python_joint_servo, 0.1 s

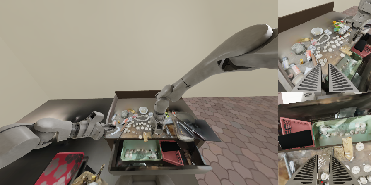R joints 64 -19 -148 -109 5 6 37, 408 -94 38, 1 1 -100, 14 99 1, 34. L joints 99 57 -39 -144 -46 51 -28, 383 203 155, 49 -51 -71, -73 -69 0, 19. Base. Camera 49 31 662, 84 0 -55, -1 -100 -2
right.servo_j([1.122, -0.328, -2.578, -1.909, 0.079, 0.101, 0.643])
right.gripper.move(0.034)
left.servo_j([1.731, 0.989, -0.684, -2.522, -0.800, 0.882, -0.492])
left.gripper.move(0.019)
base.move(0.000, 0.000, 0.000)

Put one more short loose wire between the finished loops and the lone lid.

right.servo_j([1.119, -0.329, -2.579, -1.906, 0.046, 0.135, 0.648])
right.gripper.move(0.035)
left.gripper.move(0.020)
